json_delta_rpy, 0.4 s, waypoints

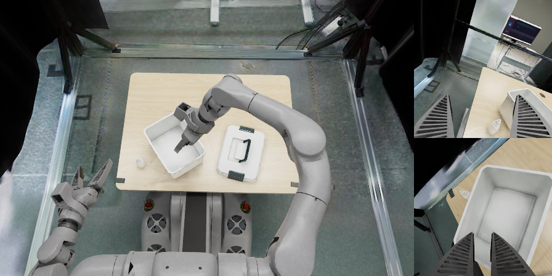R 449 67 175, -14 41 -90, 78 -52 -35, 32. L 343 365 241, 90 -4 -43, 13 -93 36, 119. Camera 28 -40 1308, 38 0 -93, 2 -100 1

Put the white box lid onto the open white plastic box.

{"right": {"position": {"x": 18.3, "y": -127.6, "z": 1.5}, "rotation": {"roll": 0.8, "pitch": 6.8, "yaw": -26.1}, "grip": 0.28}, "left": {"position": {"x": 0.0, "y": 0.1, "z": 0.0}}}
